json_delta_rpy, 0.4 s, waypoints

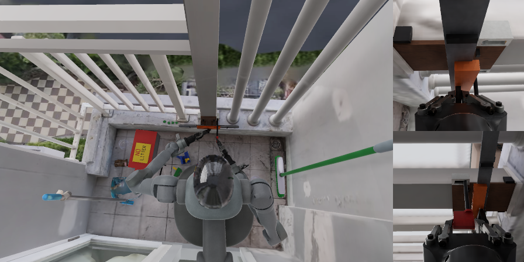R 335 -22 346, 87 50 0, 1 -2 -100, 39. L 422 33 291, 48 -88 1, 0 1 100, 10. Camera -11 6 1834, 26 7 -96, 4 -100 -7

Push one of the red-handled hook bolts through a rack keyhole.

{"right": {"position": {"x": 61.6, "y": 0.6, "z": -0.3}, "rotation": {"roll": -5.5, "pitch": 0.4, "yaw": 0.4}, "grip": 0.00}, "left": {"position": {"x": 0.1, "y": 0.0, "z": 0.1}, "grip": 0.00}}
